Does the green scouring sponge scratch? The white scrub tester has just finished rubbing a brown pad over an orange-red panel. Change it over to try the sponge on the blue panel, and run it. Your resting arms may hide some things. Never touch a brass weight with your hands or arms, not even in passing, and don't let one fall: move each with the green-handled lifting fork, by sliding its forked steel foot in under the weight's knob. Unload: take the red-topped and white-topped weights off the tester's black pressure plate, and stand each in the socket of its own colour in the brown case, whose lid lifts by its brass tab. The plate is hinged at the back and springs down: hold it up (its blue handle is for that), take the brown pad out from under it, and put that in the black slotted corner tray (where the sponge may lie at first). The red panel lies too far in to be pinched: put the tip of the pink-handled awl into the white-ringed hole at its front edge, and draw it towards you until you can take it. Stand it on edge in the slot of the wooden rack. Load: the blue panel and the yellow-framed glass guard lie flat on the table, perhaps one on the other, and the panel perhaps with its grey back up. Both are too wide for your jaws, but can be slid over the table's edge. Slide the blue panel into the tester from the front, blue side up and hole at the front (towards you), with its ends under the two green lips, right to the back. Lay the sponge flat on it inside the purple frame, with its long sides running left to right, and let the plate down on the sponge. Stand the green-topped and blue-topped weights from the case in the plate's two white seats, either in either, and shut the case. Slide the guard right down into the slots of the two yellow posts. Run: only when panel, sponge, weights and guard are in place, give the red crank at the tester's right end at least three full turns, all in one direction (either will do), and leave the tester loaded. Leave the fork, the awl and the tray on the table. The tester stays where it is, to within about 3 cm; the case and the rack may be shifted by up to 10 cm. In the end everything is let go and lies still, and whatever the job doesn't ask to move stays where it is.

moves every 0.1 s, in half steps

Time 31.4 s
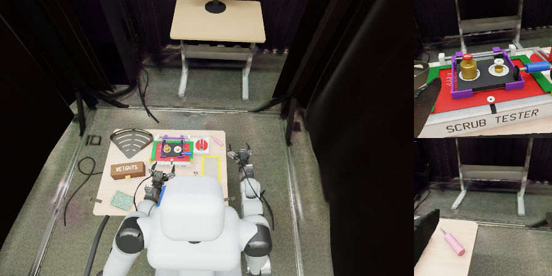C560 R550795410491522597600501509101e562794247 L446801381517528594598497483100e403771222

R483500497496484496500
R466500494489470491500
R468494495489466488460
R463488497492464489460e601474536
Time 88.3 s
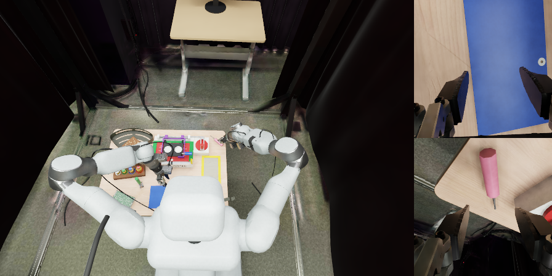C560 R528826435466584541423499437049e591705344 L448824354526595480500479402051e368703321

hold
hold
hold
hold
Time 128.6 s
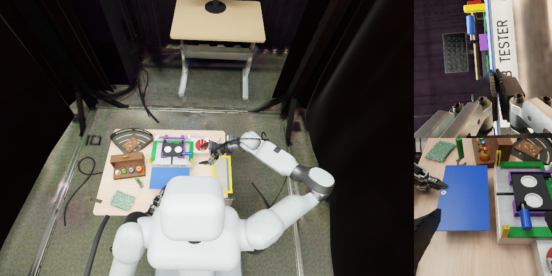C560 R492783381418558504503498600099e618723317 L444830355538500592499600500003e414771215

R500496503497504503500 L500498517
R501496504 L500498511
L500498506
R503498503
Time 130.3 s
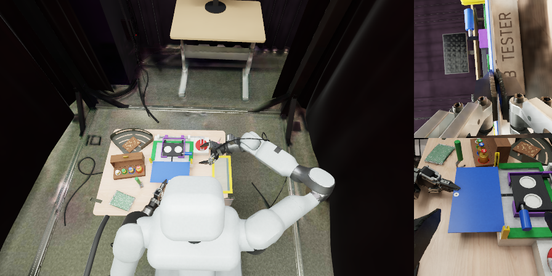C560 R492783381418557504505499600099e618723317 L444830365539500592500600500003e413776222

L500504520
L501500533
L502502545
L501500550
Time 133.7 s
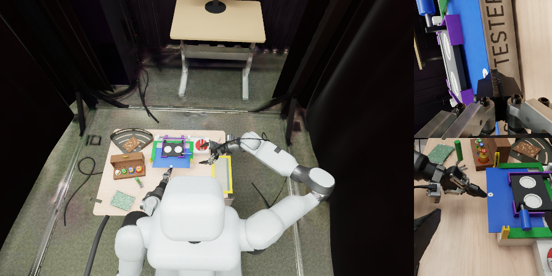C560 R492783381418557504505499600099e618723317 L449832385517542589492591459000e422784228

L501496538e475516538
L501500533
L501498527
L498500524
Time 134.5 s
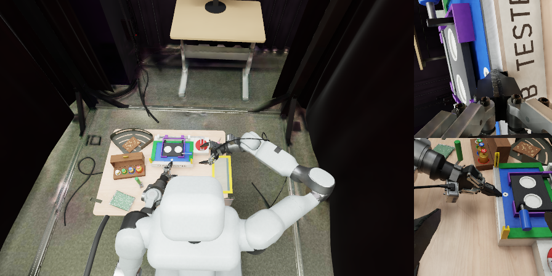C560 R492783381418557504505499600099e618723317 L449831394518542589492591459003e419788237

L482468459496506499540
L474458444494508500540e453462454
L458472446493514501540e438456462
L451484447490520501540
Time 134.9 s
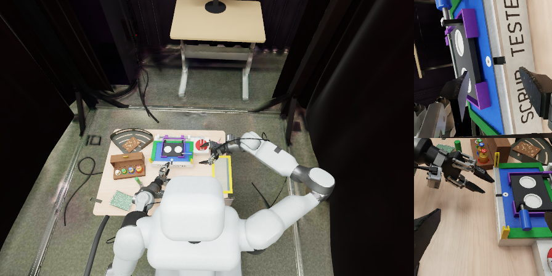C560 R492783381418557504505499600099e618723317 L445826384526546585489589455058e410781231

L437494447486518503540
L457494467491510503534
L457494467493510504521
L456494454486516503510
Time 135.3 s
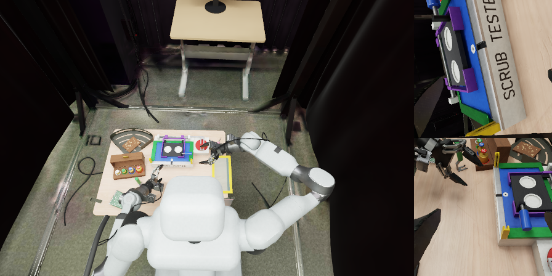C560 R492783381418557504505499600099e618723317 L437825375535553578484585449098e400773228

L437494447483518505500
L458492468490510504500
L457496467489508505500e451454495
L454494455483512505500e439438498
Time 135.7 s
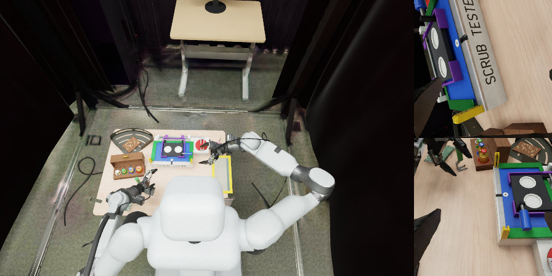C560 R492783381418557504505499600099e618723317 L428824367540561568477579443099e389764226

L439492451481512510500
L461492468489508505500
L461492468487506507500e456444501
L450492457480504508500e448428503
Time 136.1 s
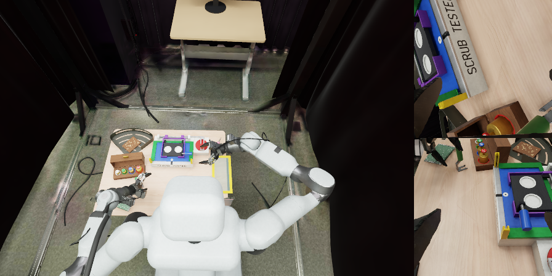C560 R492783381418557504505499600099e618723317 L420823359541570559471571436099e380753227

L439490451477504511500
L461492468487504507500
L461490471487502507500e472450505
L450492460479500507500e464436509
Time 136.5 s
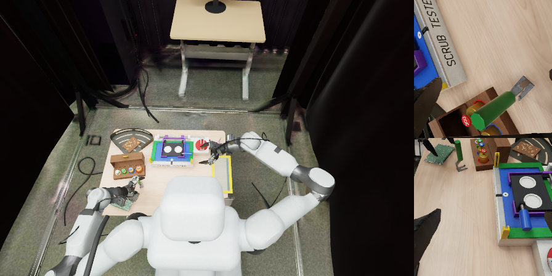C560 R492783381418557504505499600099e618723317 L411821351539579548467561428099e373743227

L437490455476500512500
R490522515502502490460 L434490455474500514500
R480542531502502482460 L434488458473498512500
R473542529502500482460 L443490469479498510500e474450519
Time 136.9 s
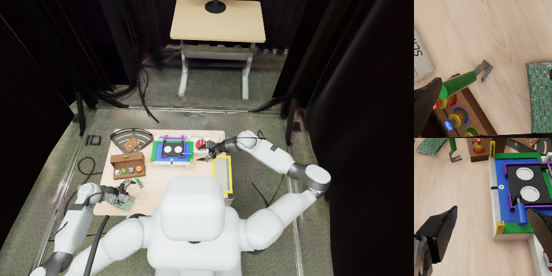C560 R490788385422563506506498600065e614723322 L399820341532589533463544418099e368733230

R474546534502502479466 L447494474477496511500e470450529
R475554538502502476477 L447500471471496514500
R475542529503498480488 L456498481480498511500
R481544532505498482500 L462502489481498512500
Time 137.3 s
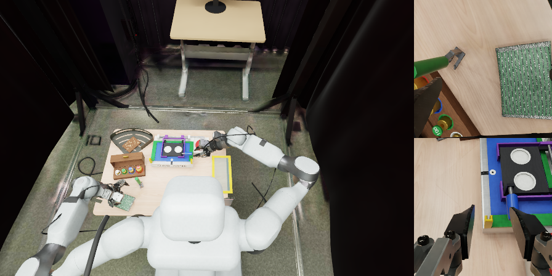C560 R486797391432573507506496600038e606723331 L390820336524595518462526411099e362726237

R482546536503500480500 L468506490479496512500
R480544531503498480500 L473506495480498511500e471462559
R490524521503498489500 L483504497487498507500e481468538
R491520517503498492500 L486506497490498507500
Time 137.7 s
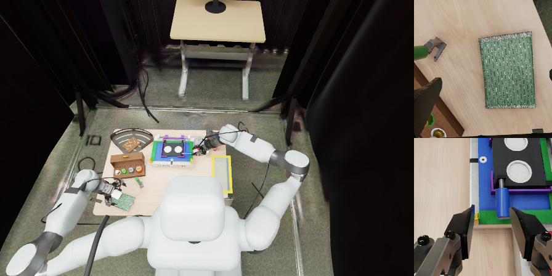C560 R483804396440580508505494600038e599723338 L385821335517598507463513408099e358720245

R494524517503498492500 L486506497490498507500
R488522514503498492500 L489506497490498507500
R494520514502498493500e476484521 L492508497491498506500
R494516511502498493500e477480519 L494506497493498504500
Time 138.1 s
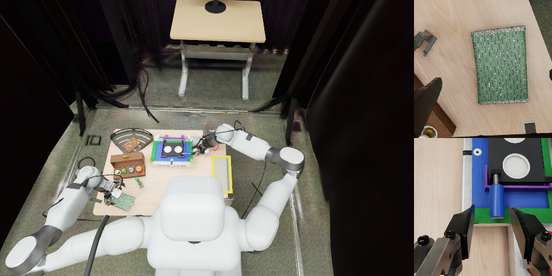C560 R481808399444583508503492600038e594722341 L383822335513599502464506407099e356718251

R496512510503498494500 L493506496494498503500e493480521
R494512508503498494500 L494506497494500503500e493480521
R494514508503498494500 L493504498493500504500
R494512508 L494502500494498503500
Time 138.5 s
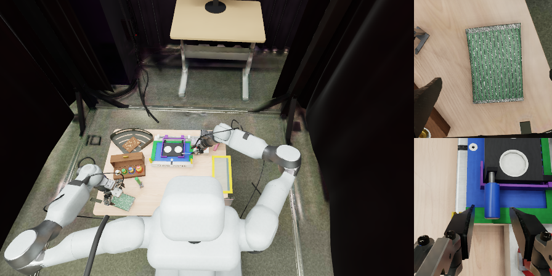C560 R481811401447584509502490600038e592721344 L381823334511599498464502407099e355716254

R497508506500498497500e486482511 L496502499
R499504501e489482508
hold
hold
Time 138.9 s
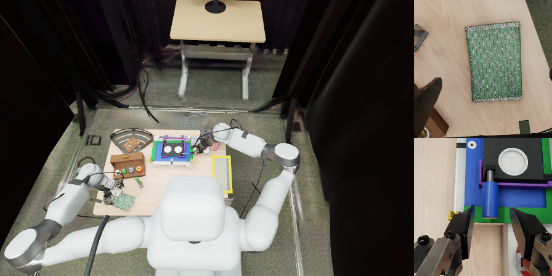C560 R481811401448585509501490600038e590720345 L381823334510599497465501406099e355715256

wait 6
R487516501 L496530499
R477532502 L493560498
R473544498 L486574491
R477548502 L486574491
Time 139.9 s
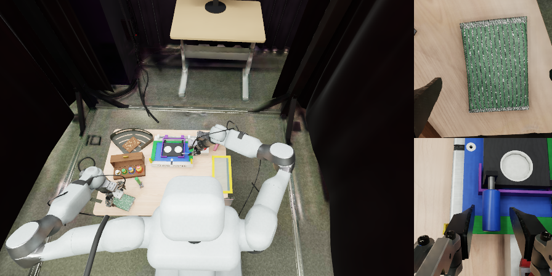C560 R476817402447585509501490600038e586722347 L380834334511599498465502406099e354714261

R476548504 L487574493
R486532503 L492546491
R497514500499500499471 L492534489
R503502503501500499471e497488503 L496536496
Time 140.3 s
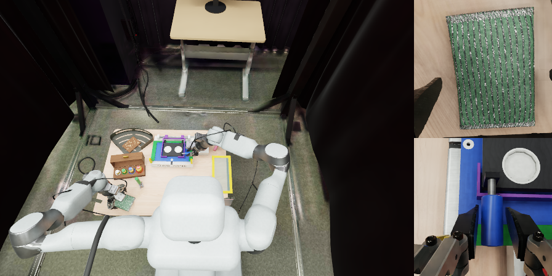C560 R473822402448585509501491600025e583725348 L379843333511599497465501406099e353712268

R501500499501500499479e497486503 L497528497
R501500499500500500490 L497516500
R500500500500500500490 L500506506500500503480
R500500500500500500490 L499502501500500503480
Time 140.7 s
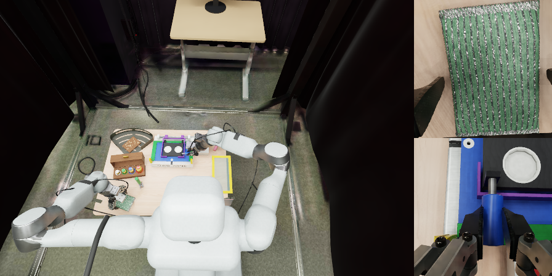C560 R474822402448585509501490600020e582724348 L378847333510599497465500406090e353711271

L503500500500500500485
hold
hold
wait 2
R500472511506500500490
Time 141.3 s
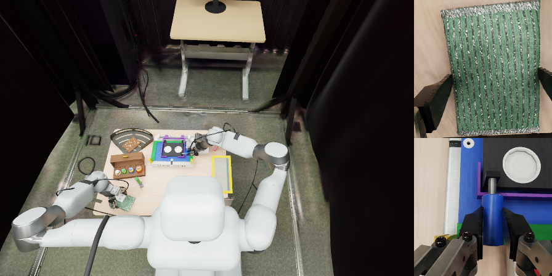C560 R474822402448585509501490599020e582723348 L378847333510599497465500406081e353711272

R501444524511500500490
R500440525511500500490
R499442537513500502490
R501440547514500500490
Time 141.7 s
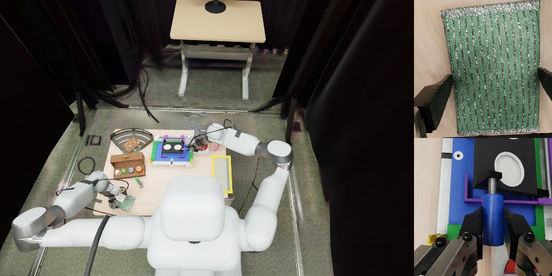C560 R473812407448584515501483599020e584719348 L378847333510599497465500406081e353711271

R502446545514500500490
R503454552514502500490 L500470500
R503464552511502500490 L500440500
R505460562514502500490e487474507 L501422513
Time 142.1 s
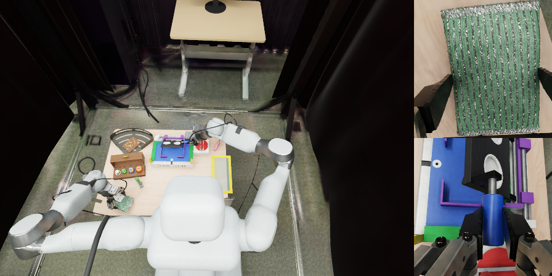C560 R473804415448583521501476597020e583715349 L378840331510599495465498406081e354712265

R505476545510502499490e490478507 L503448517
R505484545510502499490 L501448516504496499500e503494475
R503484555510500499490 L498434507501494501500e505492468
R507484568513500499490 L496422507501492501500
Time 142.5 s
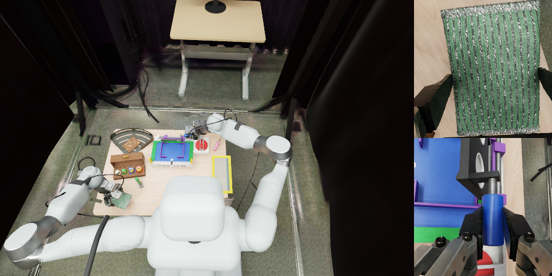C560 R473800424448581527501469595020e580712350 L378828332510599496468499405081e354713258

R509492544507502499490 L501452507
R508500543507502499490 L504452516504496501500
R506504555510502499490 L508438514501494501500
R507506568513502499490 L511422523503492500500
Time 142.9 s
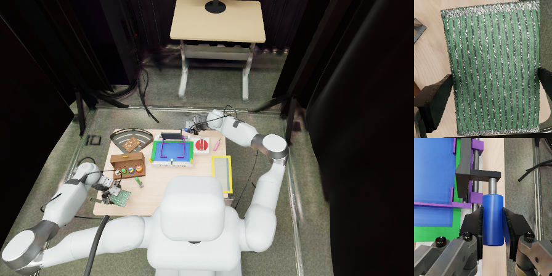C560 R473799434448579532501463593020e577713352 L380817333510599496472499404081e355713255

R507514565513502499490 L523438539503492500500e495488515
R507520565513502499490 L537454553504494501500e491482542
R507524562511502500490e472536508 L543464553501496501500
R506518538506502500490e484528504 L544478552
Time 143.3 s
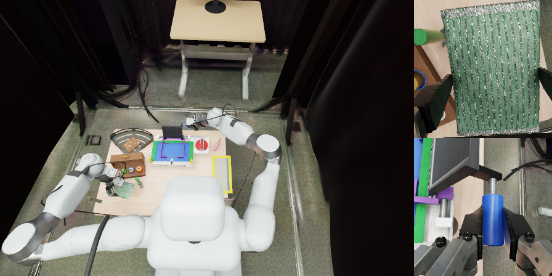C560 R473802445448576539501455589020e572717353 L387809342510599497477499403081e354712261

R507508516 L547490557503496500500
R504502504 L547496560
R504502501 L528498537
R504502501 L528500537500498500500
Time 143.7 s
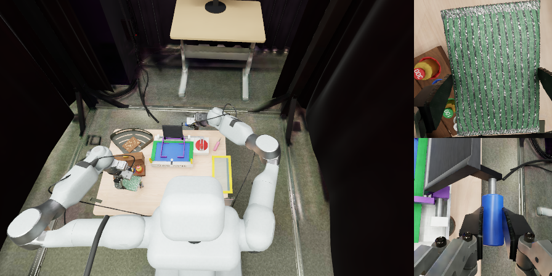C560 R474803446448576539501455589020e571718353 L395808351510599498478500402081e353711273

R504502501 L537502547
R504502501 L550502557500498500500
R504502501 L528502534
R504502501 L526504533500498500500
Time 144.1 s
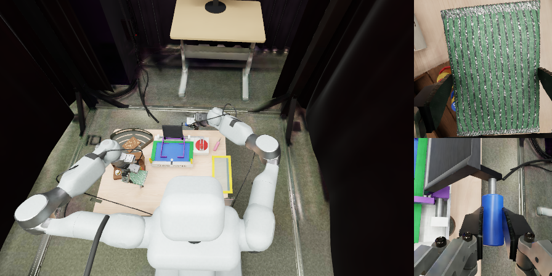C560 R474803446448576539501455589020e571718353 L403809360511599498480500402081e354710285

R504502501 L536506546500496500500
R504502501 L549504556500496500500
L528502534
L528502537
